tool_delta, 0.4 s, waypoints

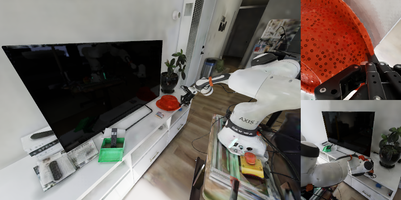R 334 644 950, -59 80 -10, 80 56 -23, 3. Camera 678, 2 53 85, 100 -3 0

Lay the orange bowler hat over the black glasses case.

R497501509502497501497
